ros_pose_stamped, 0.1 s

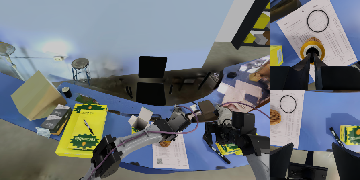R 242 -309 215, 60 10 -79, 16 -99 -1, 86. L 285 -111 133, 53 -29 -79, -48 -87 0, 8. Camera -63 73 885, 66 2 -75, 4 -100 1
right_pose: {position: {x: 0.2423, y: -0.3090, z: 0.2149}, orientation: {x: -0.943, y: -0.074, z: -0.322, w: 0.030}}
right_gripper: {position: 0.0858}
left_pose: {position: {x: 0.2851, y: -0.1115, z: 0.1331}, orientation: {x: 0.917, y: -0.237, z: 0.311, w: 0.080}}
left_gripper: {position: 0.0076}

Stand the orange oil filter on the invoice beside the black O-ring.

right_pose: {position: {x: 0.2412, y: -0.3082, z: 0.2164}, orientation: {x: -0.941, y: -0.075, z: -0.329, w: 0.028}}
right_gripper: {position: 0.0870}
left_pose: {position: {x: 0.2795, y: -0.1062, z: 0.1341}, orientation: {x: 0.916, y: -0.238, z: 0.313, w: 0.078}}
left_gripper: {position: 0.0000}
